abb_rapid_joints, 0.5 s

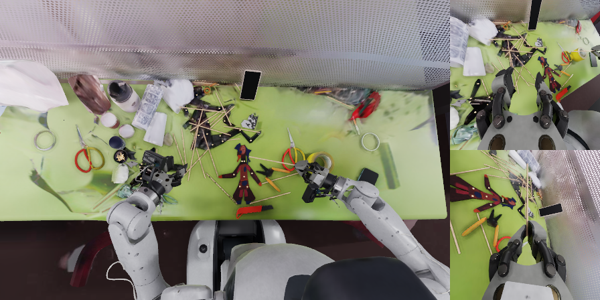R joints -98 -26 74 -118 -95 -22 -14, 357 -143 179, 48 80 -35, 74 -16 65, 3. L joints 103 -72 -121 -128 25 -24 -71, 360 293 237, 68 -50 -54, -39 -87 31, 42. Camera 294 195 1110, 13 -7 -99, -1 -100 7
T_ROB_R: MoveAbsJ [-97.5,-26.4,74.4,-118.0,-94.7,-21.7,-13.5], vmax, fine, tool0;
T_ROB_R: g_MoveTo 2.8;
T_ROB_L: MoveAbsJ [103.4,-72.0,-121.3,-127.7,25.4,-23.9,-70.7], vmax, fine, tool0;
T_ROB_L: g_MoveTo 41.9;

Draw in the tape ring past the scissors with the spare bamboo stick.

T_ROB_R: MoveAbsJ [-73.3,-50.8,54.3,-95.6,-108.8,-25.3,-35.7], vmax, fine, tool0;
T_ROB_R: g_MoveTo 0.0;
T_ROB_L: MoveAbsJ [98.9,-61.8,-112.3,-117.3,4.0,-20.1,-70.8], vmax, fine, tool0;
T_ROB_L: g_MoveTo 39.6;
